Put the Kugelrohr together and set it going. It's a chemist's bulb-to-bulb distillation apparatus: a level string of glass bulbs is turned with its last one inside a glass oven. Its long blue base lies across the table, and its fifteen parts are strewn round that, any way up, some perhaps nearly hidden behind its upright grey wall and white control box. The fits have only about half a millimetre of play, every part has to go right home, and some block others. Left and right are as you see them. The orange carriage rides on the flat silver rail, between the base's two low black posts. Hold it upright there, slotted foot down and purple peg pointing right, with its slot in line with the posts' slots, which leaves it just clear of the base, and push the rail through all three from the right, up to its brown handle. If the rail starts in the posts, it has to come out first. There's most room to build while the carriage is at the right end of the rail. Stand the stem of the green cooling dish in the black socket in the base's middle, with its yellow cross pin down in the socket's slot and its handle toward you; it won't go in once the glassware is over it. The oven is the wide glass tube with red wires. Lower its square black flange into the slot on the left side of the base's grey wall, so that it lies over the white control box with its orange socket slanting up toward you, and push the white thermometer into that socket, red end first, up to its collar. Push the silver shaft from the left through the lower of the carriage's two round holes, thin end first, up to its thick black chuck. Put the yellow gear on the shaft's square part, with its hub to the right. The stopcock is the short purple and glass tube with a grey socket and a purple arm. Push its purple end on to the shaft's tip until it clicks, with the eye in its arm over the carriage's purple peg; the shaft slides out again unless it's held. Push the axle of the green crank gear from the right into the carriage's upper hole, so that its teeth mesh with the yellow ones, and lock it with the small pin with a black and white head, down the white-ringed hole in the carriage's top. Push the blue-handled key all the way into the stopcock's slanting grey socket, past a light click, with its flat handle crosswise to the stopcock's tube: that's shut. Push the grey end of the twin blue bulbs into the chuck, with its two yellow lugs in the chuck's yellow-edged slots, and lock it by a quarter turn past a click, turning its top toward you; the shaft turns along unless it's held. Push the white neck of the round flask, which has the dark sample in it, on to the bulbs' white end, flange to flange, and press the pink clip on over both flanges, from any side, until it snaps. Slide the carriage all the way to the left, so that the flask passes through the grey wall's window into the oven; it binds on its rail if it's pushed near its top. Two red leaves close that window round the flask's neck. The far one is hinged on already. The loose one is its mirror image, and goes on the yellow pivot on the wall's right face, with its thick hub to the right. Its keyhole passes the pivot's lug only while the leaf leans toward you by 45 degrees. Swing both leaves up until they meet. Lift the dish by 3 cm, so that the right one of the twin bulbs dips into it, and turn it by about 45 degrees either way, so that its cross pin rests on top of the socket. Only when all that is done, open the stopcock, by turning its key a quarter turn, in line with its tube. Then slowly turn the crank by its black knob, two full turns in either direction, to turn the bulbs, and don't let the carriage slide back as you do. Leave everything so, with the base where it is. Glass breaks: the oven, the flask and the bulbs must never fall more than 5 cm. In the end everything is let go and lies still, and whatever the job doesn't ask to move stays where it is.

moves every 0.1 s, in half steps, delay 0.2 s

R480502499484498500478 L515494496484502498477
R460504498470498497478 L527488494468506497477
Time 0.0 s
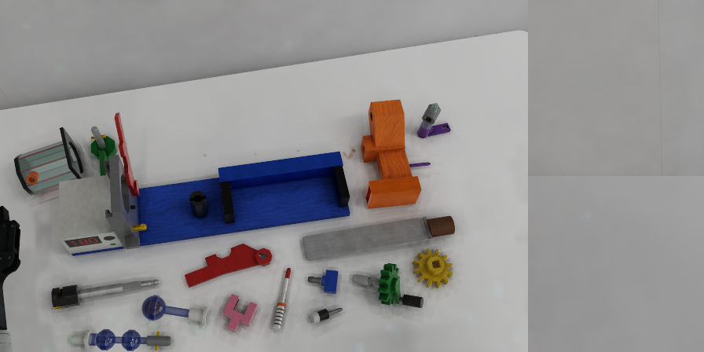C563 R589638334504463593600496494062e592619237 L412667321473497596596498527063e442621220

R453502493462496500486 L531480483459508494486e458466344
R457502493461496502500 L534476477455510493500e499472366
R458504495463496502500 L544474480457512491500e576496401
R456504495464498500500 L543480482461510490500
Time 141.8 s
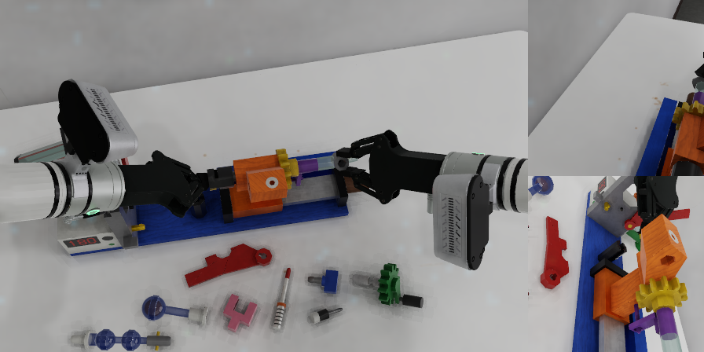C563 R526671341425552541489429570019e589577290 L484672335567566535551494414000e429600254

R468484483499494508490 L531480497501504494500
R468484483499494508490 L529482496501504494500
R468484483501494508490 L529482496501504492500
R468484483501494508490 L529482496499504492500
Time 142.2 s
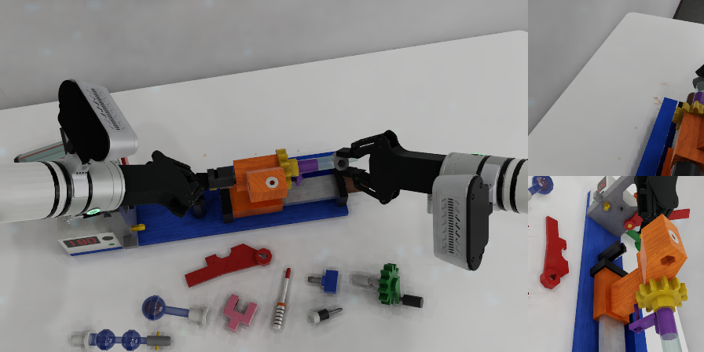C563 R526671341425552542490429570019e589577290 L484672335566566535551494414000e429600254

R468484483499494508490 L529482496499502492500
R468484483499494508490 L529480496501504492500
R468484483499494508490 L529482496501504492500
R468484483501494508490 L529482496499504492500
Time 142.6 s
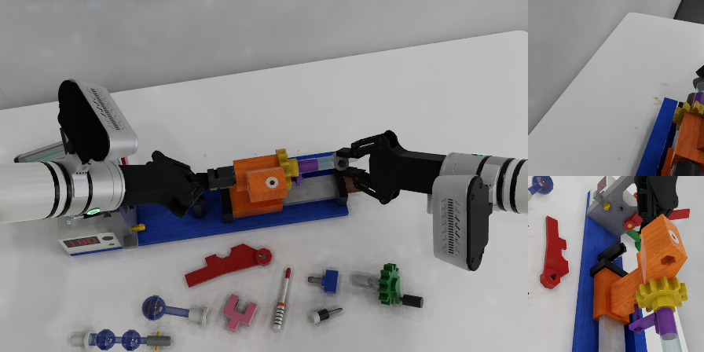C563 R526671341425552542490429569019e589577290 L484672335566566535552494415000e429600254

R468484483501494508490 L529482496499504492500
R468484483499494508490 L529480496501504494500
R468484483499494508490 L529480496501504492500
R468484483499494508490 L529482496501504492500
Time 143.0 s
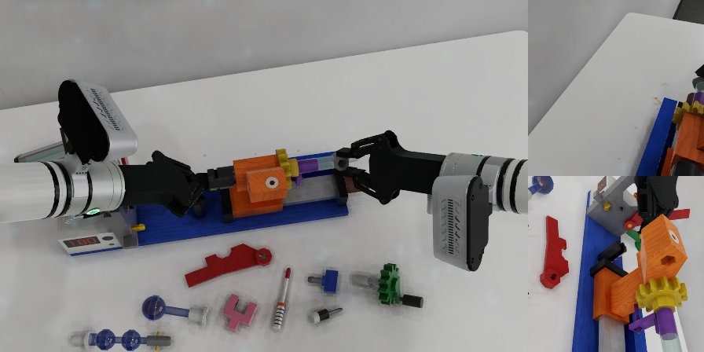C563 R526671341425551542490429569019e589577290 L484672335567566535552494415000e429600254

R468484483501494508490 L529482496499504492500
R468484483501494508490 L529482496499504492500
R468484483499494508490 L529480496501504492500
R468484483499494508490 L529480496501504492500
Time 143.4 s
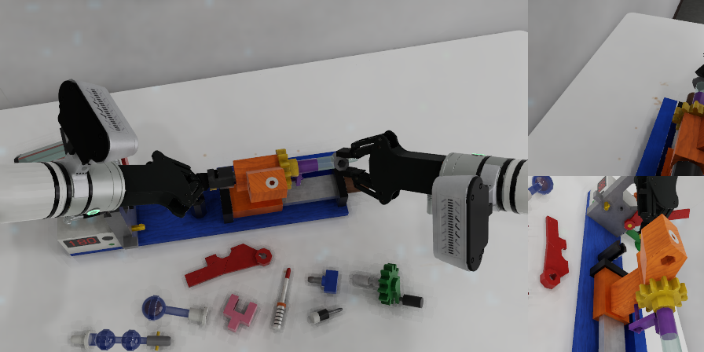C563 R526671341425551542490429569019e589577290 L484672335567566535551494414000e429600254

R468484483499494508490 L529482496501504492500
R468484483499492508490 L529482496499504492500
R468484483501492508490 L529482496499502492500
R468484485501492508490 L529480496501504494500
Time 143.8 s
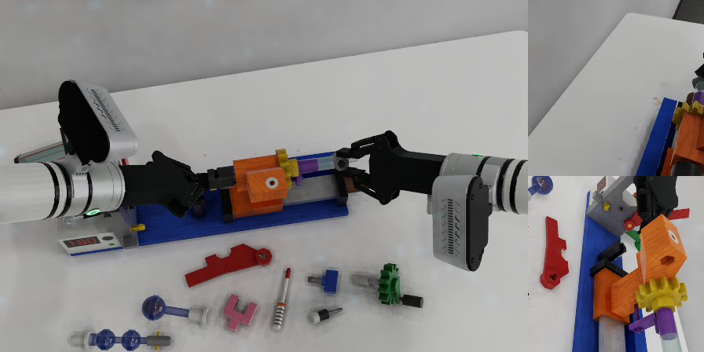C563 R526671341425552542490429570019e589577290 L484672335567566535551494414000e429600254

R468484483501494508490 L529482496501504494500
R468484483501494508490 L529482496501504492500
R468484483499494508490 L529482496501504492500
R468484483499494508490 L529482496499504492500
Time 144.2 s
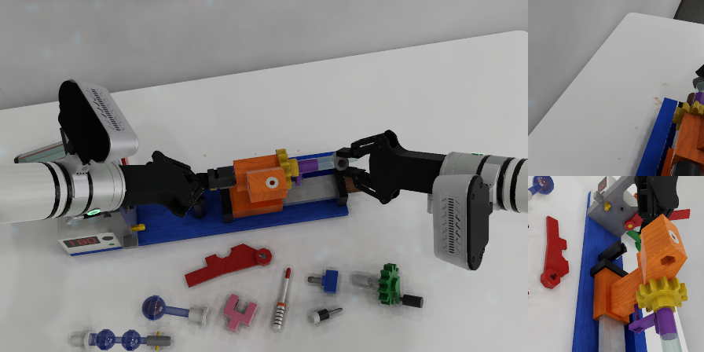C563 R526671341425552541489429569019e589577290 L484672335566566535552494415000e429600254

R468484483501494508490 L529482496499504492500
R468484483501494508490 L529480496499504492500
R468484483499494508490 L529480496501504492500
R468484483499494508490 L529482496501504492500
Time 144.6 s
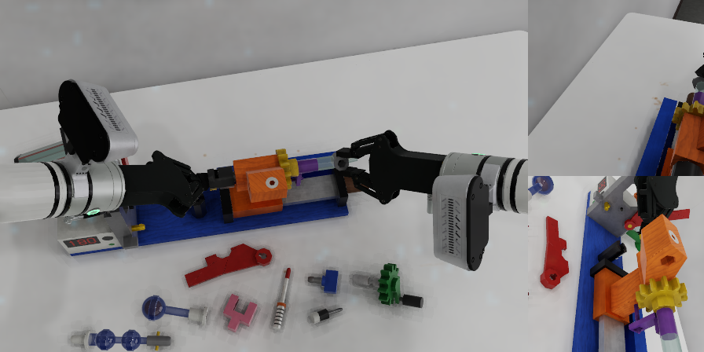C563 R526671341425551542489429569019e589577290 L484672335567566535551494414000e429600254

R476488488499494506490 L523484497501502494500
R483492491499496504490 L516484499498502498500
R489494494502498502490 L512486498500502500500
R492496497 L509488497
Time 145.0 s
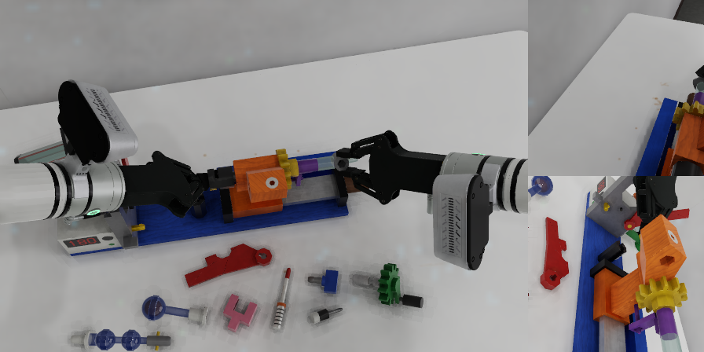C563 R526671341425552541490429570019e589577290 L484672335567566535552494415000e429600254

R494498497 L509488497
R492498497500498502514 L504492499500500498500
R492496497500498500513 L498494500500498502500
R492496497500498500510 L500494500
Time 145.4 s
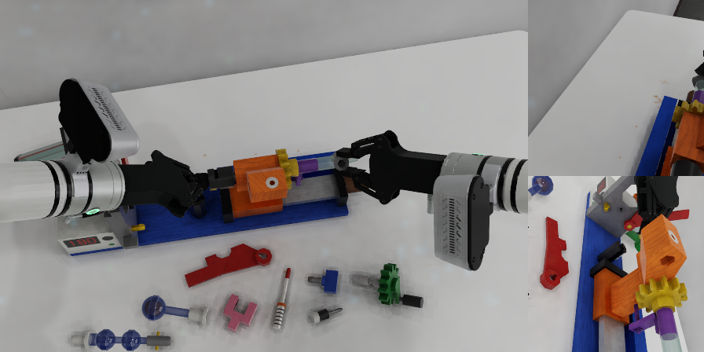C563 R526671341425551541490429569019e589578290 L484672334565567535552495414000e428599253

L496496499
L492500501500498502500
L492500501
L493500503
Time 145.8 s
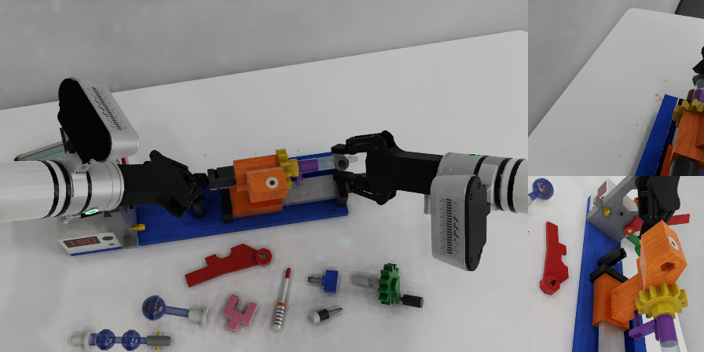C563 R524670340424551541489429569030e589577290 L483671334564568535552495415000e427599253

L496502501
L493504503
L491504503
L491504503
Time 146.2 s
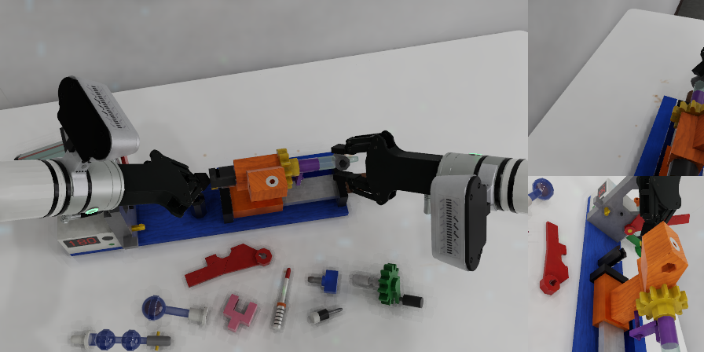C563 R524670340424551541489429569030e589577290 L484671334565568535552495415000e426599253

L491504503
L494504501
L496502501
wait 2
R500502498500500500470
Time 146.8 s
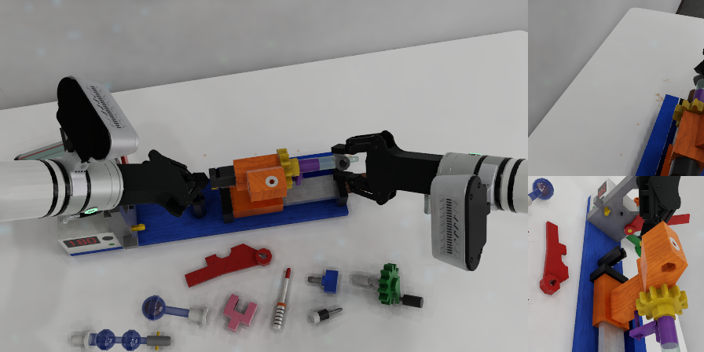C563 R524670340424551541489429569030e589577290 L483671334564568536553495415000e426599252

R500502498500500500470
R500502498500500500483
R500502498500500500482
R500502498500502500482
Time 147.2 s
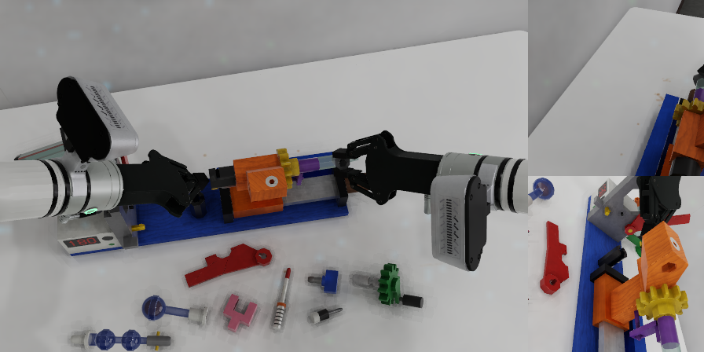C563 R524670340424551541489429569019e589577290 L483671334564568536553495415000e426599252

hold
hold
hold
hold
hold
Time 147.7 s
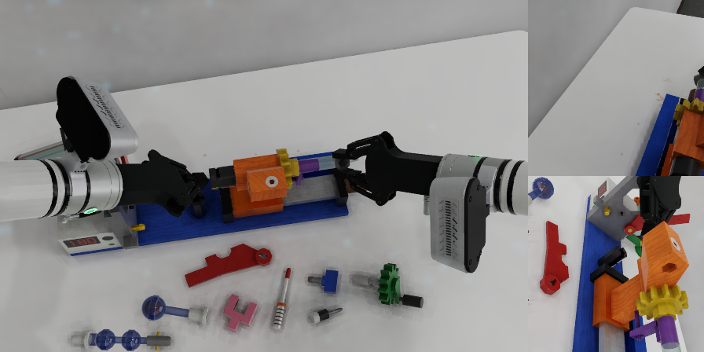C563 R524670340424551541490429569019e589577290 L483671334564568536553495415000e426599252

R502502500
R504502501
R506502501
R506502503
R506502503
R508502503
R506502503
R504502503
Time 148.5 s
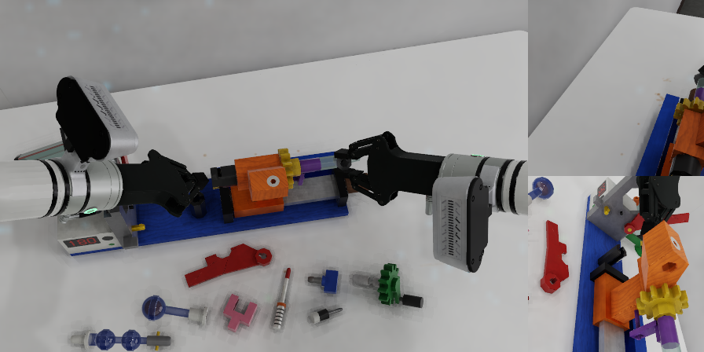C563 R525670340424551541490429569019e589578290 L483671334564568536553495415000e426599252

R504502503
R504502503
R504502503
hold
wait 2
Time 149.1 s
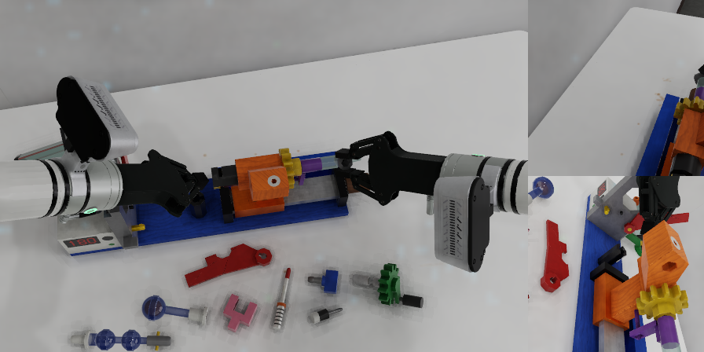C563 R525670340424551541490428569019e589578290 L483671334564568536553495415000e426599252

R500500500
R496500499
R492500497
R490498496500498500490
R488498496
R487498494500498502490
R487498494
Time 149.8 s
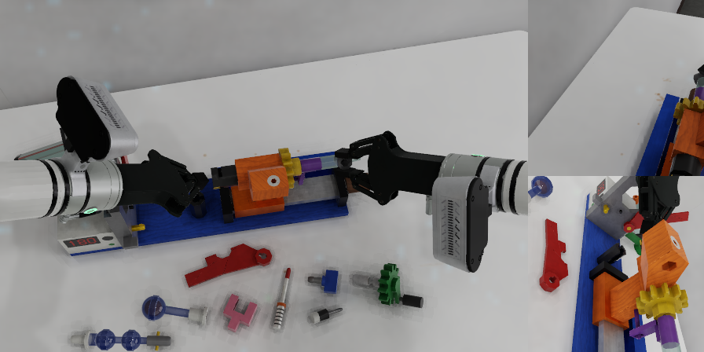C563 R525670340424551542490428569019e589577290 L483671334564568536553495415000e426599252

R489498494
R491498495
R491498495
R491498495
R492498497
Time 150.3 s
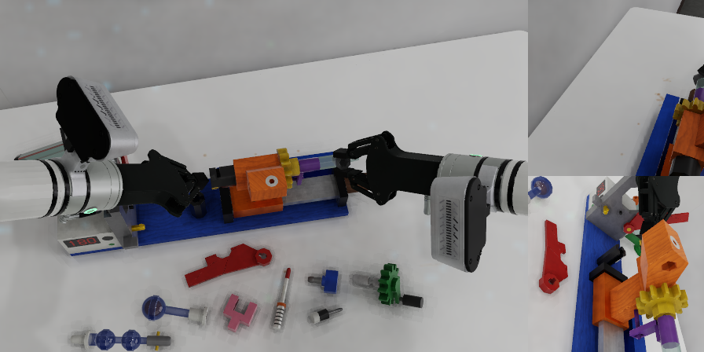C563 R525670340424551541490428569019e589578290 L483671334564568536553495415000e426599252

R494498497
R495498495
R495498495
R494498497
R494496497500498502514
R497494495500500502513
R519480483500500502510
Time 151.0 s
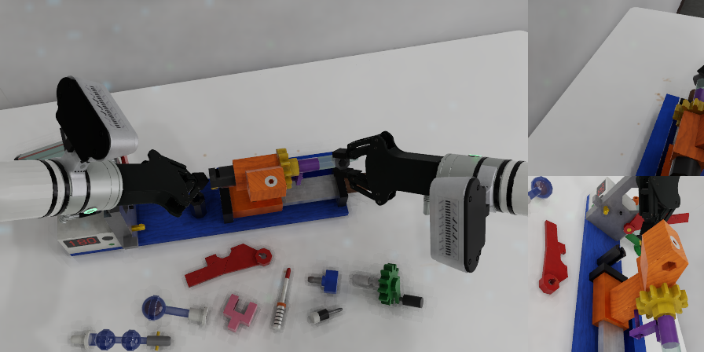C563 R524670340424551541490428569019e589577290 L483671334564568536553495415000e426599252

R546464477
R542470490
R535490481488510496532
R538498465477518490532
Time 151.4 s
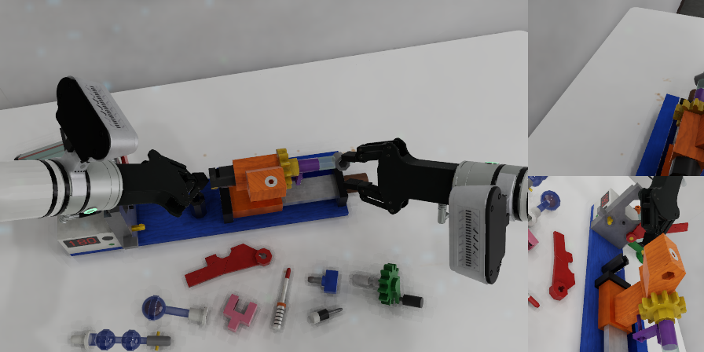C563 R527667336423550540490429569030e592574290 L483671334564568536553495415000e426599252

R540504466474522488521
R535506469473522490500e523454495
R532510466473522490500e521460495
R535510469474522488500
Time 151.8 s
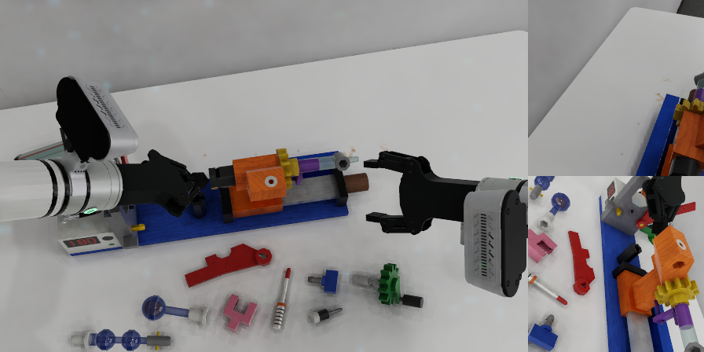C563 R534668327432562539494442581061e596564291 L483671334564568536553495415000e426599252

R534512467472522487500
R529508468474522488500
R532512466474524488500
R530510466473524490500e498472500
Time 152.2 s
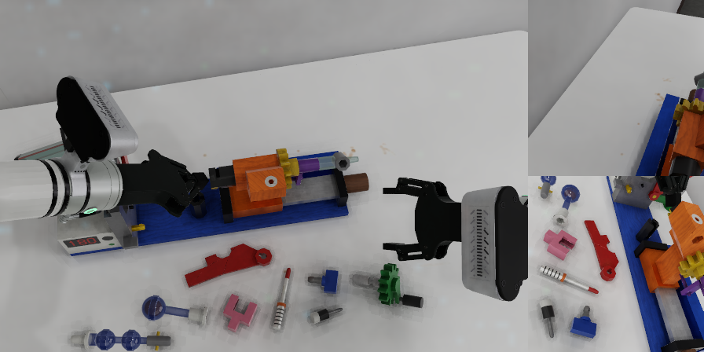C563 R540671319443575534503460592062e597557291 L483671334564568536553495415000e426599252

R530512466473522490500e498474500
R530510466474522488500
R519504485485512492500
R516504486487512494500
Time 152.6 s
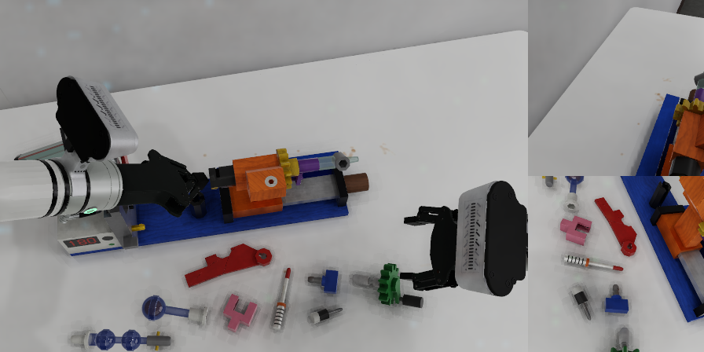C563 R546674310455585526515479597062e595552291 L483671334564568536553495415000e426599252

R519506483485516494500
R517506482485514494500
R511502492492508497500
R510500498494508497500
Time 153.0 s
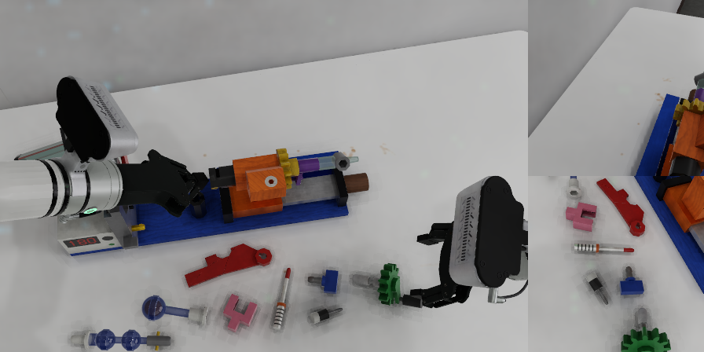C563 R549676305461590519522489597062e593549291 L483671334564568536553495415000e426599252

R510502498492510497500
R511502494492508497500
R510502498494508497500
R512502498493508495500
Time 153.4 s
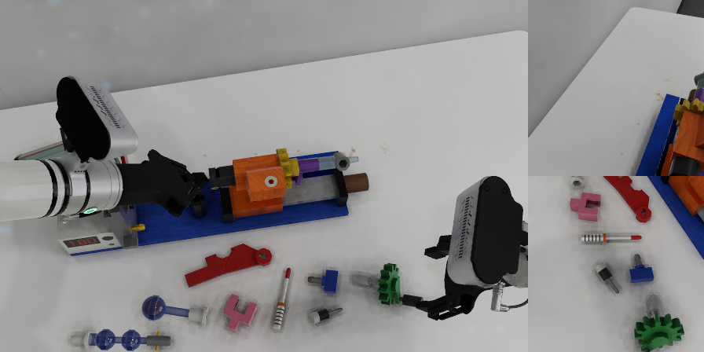C563 R551677302464592514526495596062e593548291 L483671334564568536553495415000e426599252

R510502498492508497500
R508500503496508497500
R509500505
R501498506
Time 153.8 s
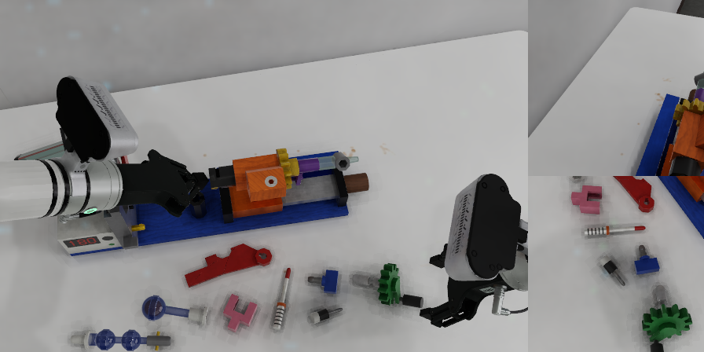C563 R552678300467594510530500595062e593548291 L483671334564568536553495415000e426599252

R499498506
R501498506
R501498506
R501498504
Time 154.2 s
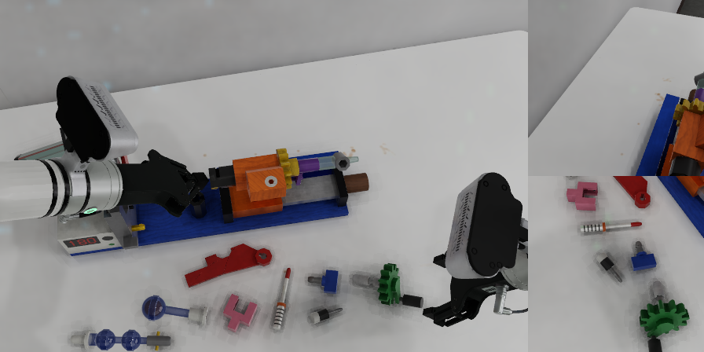C563 R553678300468594511532500595062e592548292 L483671334564568536553495415000e426599252

R501498504
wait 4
R476516510
R457532518
R449534516
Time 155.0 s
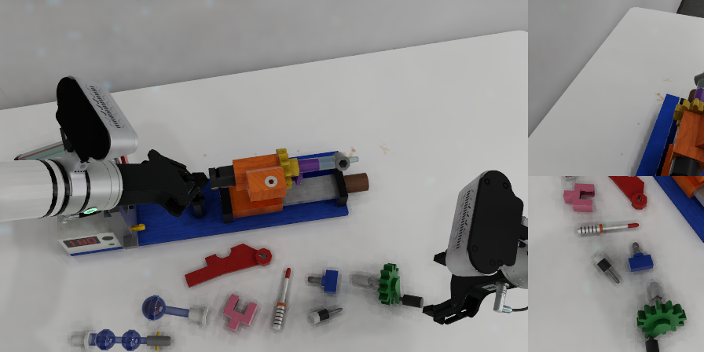C563 R552678301468594511533500594062e591548292 L483671334564568536553495415000e426599252

R464524509498498498500
R477524505
R483528503
R486528500
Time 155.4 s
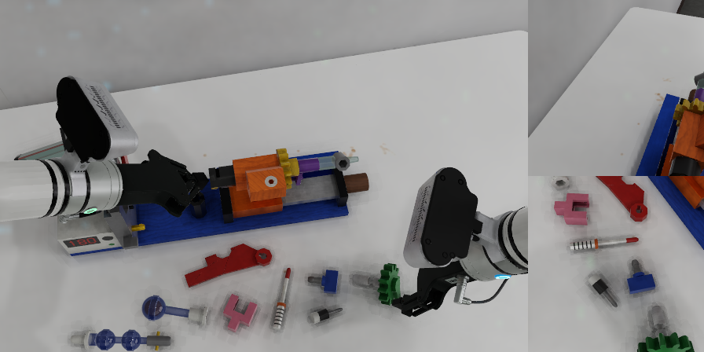C563 R545683305469594511533499594062e583553294 L483671334564568536553495415000e426599252

R490522498
R492518499
R492516499
R494510497
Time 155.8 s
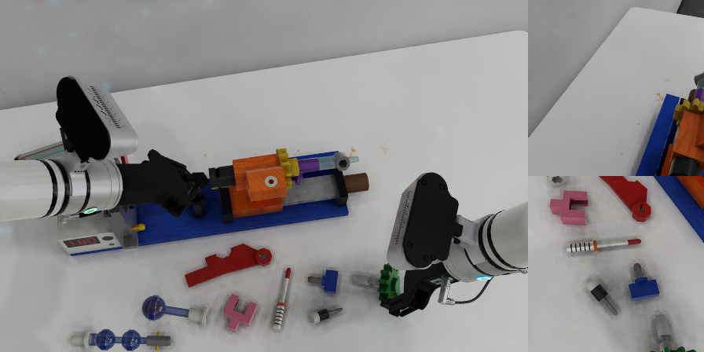C563 R542688305469594511532499595062e581558295 L483671334564568536553495415000e426599252

R494510497
R496514499
R494516499
R496510497
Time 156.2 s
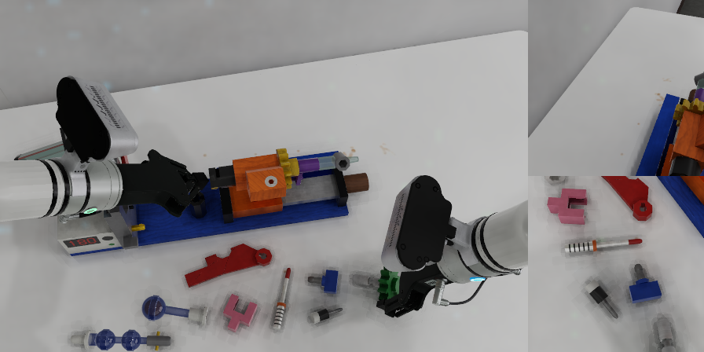C563 R541690306469594511533499595062e580560295 L483671334564568536553495415000e426599252

R499504496498500500460
R498502498498500500460
R500502500500500500460
R500502500500500500460
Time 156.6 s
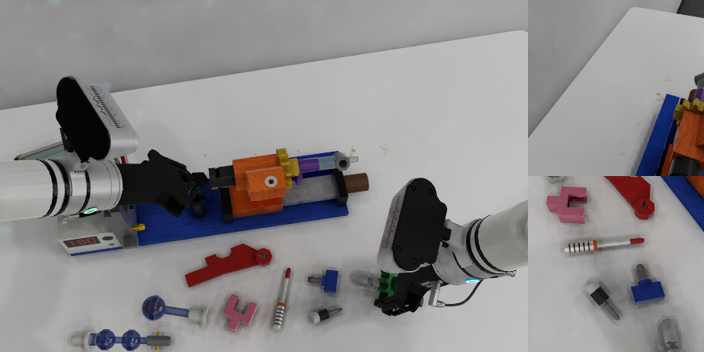C563 R541691306469595511533500594053e580561295 L483671334564568536553495415000e426599252

R500502498500500500460
hold
hold
hold
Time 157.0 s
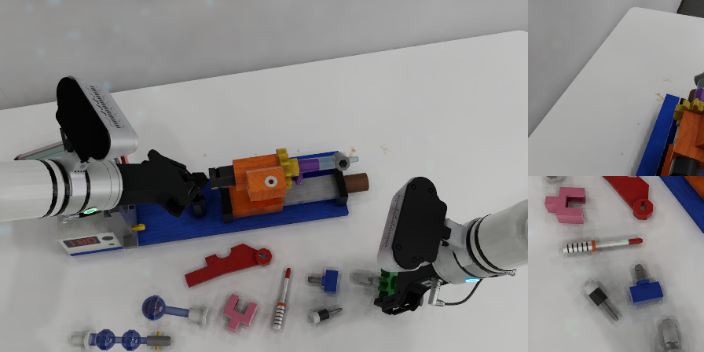C563 R541691306469595511533500594053e580560295 L483671334564568536553495415000e426599252

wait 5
R498472498 L483494493
R498442498 L464486486502500502500
R499444506 L464488486
R491454521515490506490 L487472482493496507500
R482456527525482510490 L508454473484492514500
R472462534528480513490 L529450480482494522500
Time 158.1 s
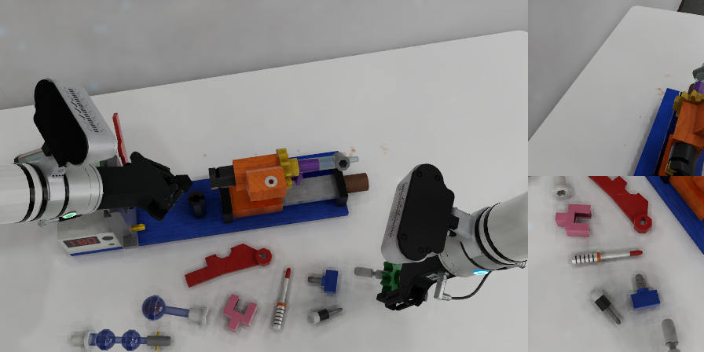C563 R540683306468594512531499595053e579553295 L478669332563569536554495416000e422597250

R472470536528478515490 L543458486482494525500
R475476532528478513490 L556456491482496524500
R477478531528480513490 L556458489480494523500
R471480528526478512490 L557460487480494523500
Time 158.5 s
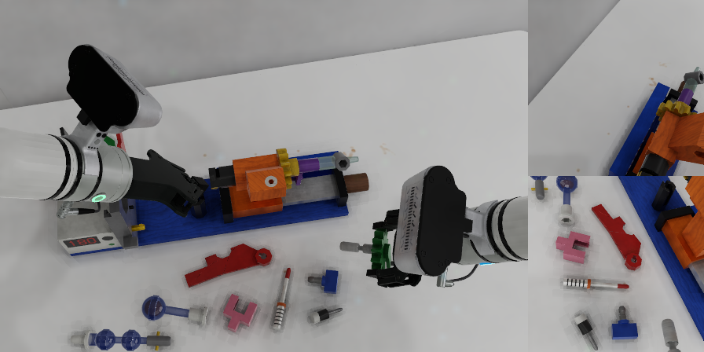C563 R536676312459588523519484597053e579551294 L483662327552581529561489422000e418588254

R475480529526478512490 L561460487480496523500
R474478534528480513490 L540476492488500514500
R475480532528480513490 L519490497
R475480530528478513490e531532495 L501504496
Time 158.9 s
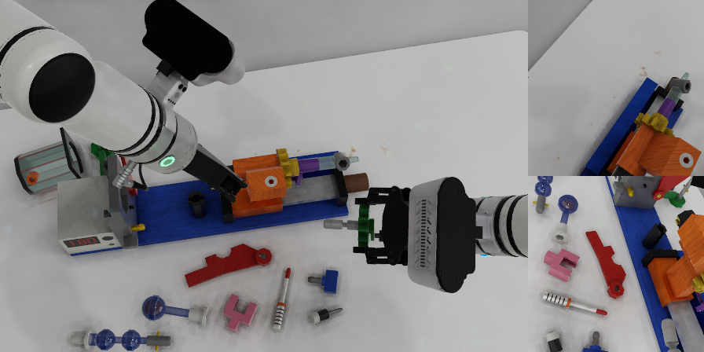C563 R530671319445577534505463593053e583555294 L495653325535592517568487428000e429575269

R475480530528478513490e531534493
R487488520515488506490
R487488516513490506490
R481486519519486509490
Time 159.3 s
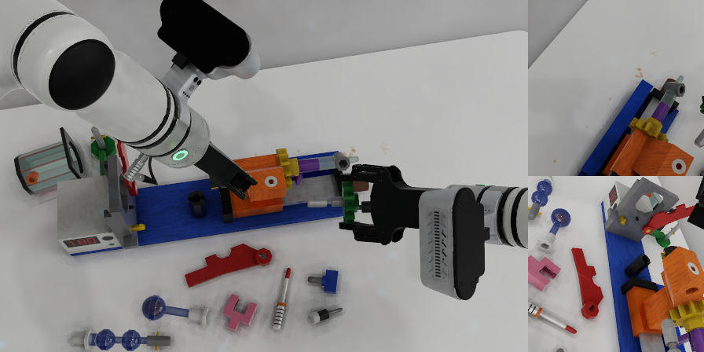C563 R525667325434565538496446584053e588561293 L496653324534592516568487428000e432574270

R483486520519486509490
R491492509510492504490
R493494509508494503490
R490494511510492504490
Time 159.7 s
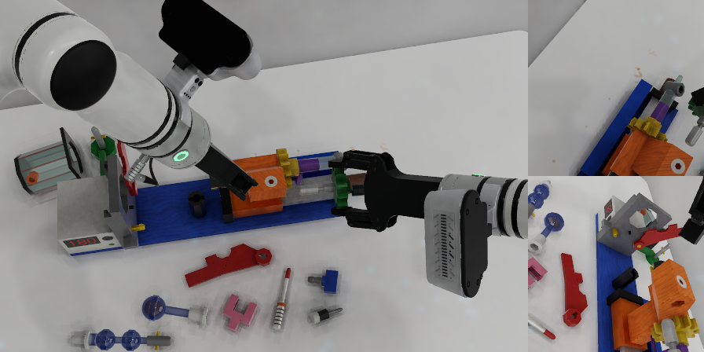C563 R523665329428557539492437577053e589565293 L496653324534593516568487428000e432574270

R490494511510492504490
R491492509509492505490
R491492509509492505490
R491494509510494504490
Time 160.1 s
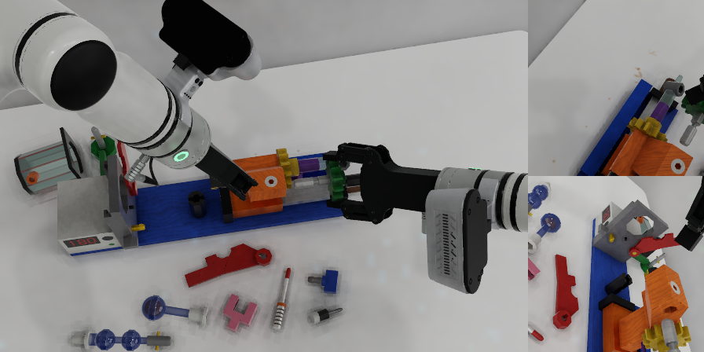C563 R521663331425553539490432573053e589567293 L496653324534593516568487428000e432574270

R493496505506496503490
hold
hold
hold
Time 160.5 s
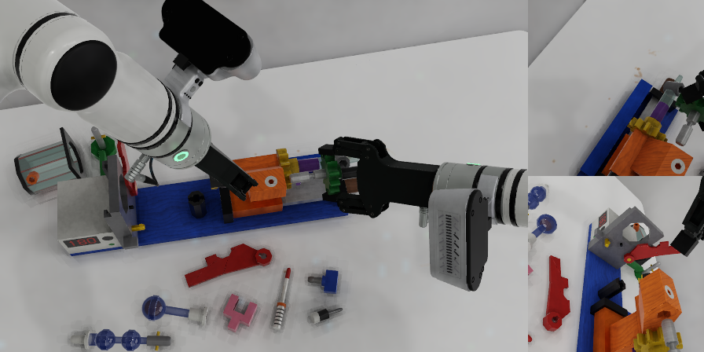C563 R520662332422549539489428569053e589569292 L496653324534593516568487428000e432574270

hold
R498502498500502498490
R496504497498504498490
R496502497
hold
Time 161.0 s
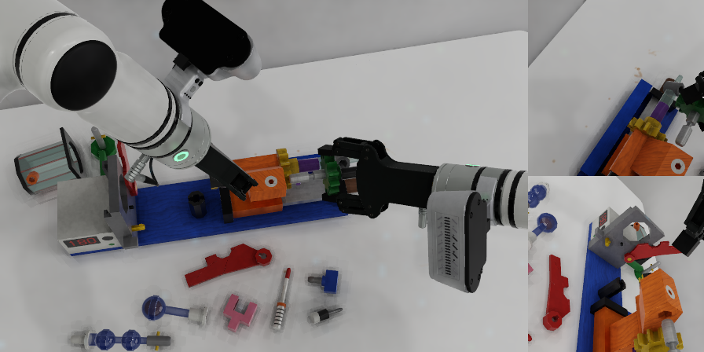C563 R520662332422549539489428568053e589569292 L496653324534593516568487428000e432574270

hold
hold
R494500499
R488498500
R484498498
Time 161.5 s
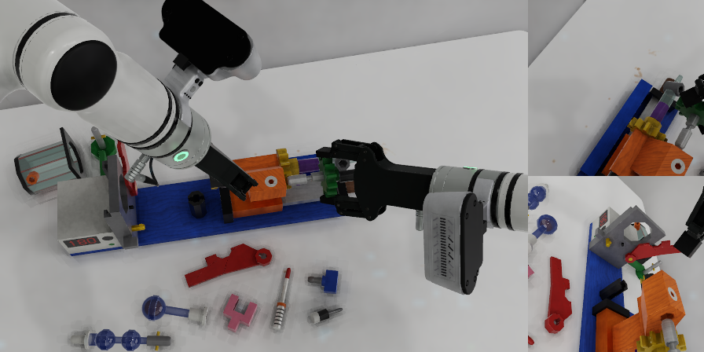C563 R519663332423550539489429570053e589569292 L496653324534593516568487428000e432574270

R485500496
R485502494
R483500495
R486500496
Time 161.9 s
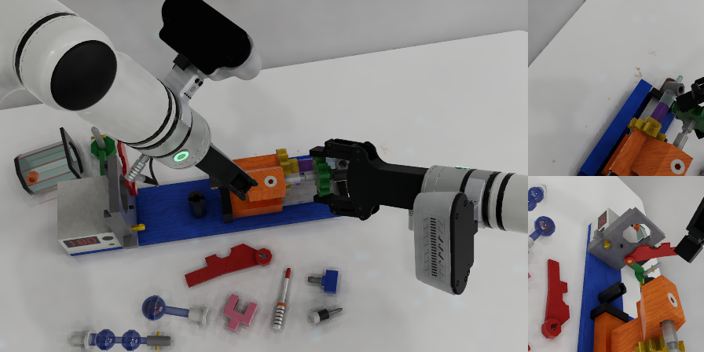C563 R517663332423550540489429569053e587568293 L496653324534593516568487428000e432574270

R486500496
R485500496
R485500496
R486500496
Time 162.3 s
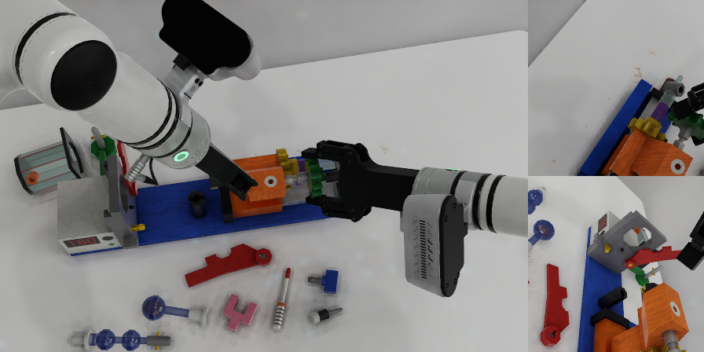C563 R514663331423550540489429569053e586569293 L496653324534593516568487428000e432574270

R484500498
R486500496
R485500496
R485500496
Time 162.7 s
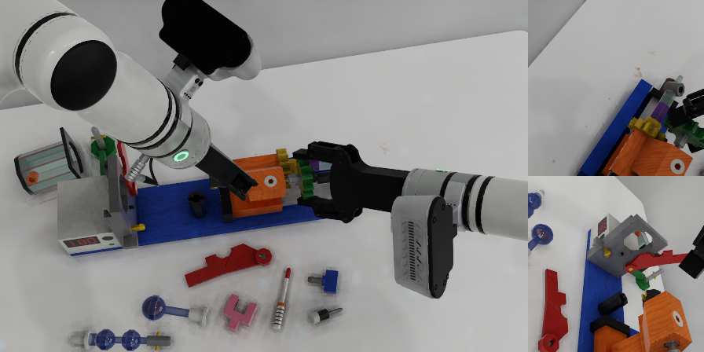C563 R512663331423550540489429569053e585569293 L496653324534593516568487428000e432574270

R486500496e504502499
R486500496e504504499
R486500496
R490500496
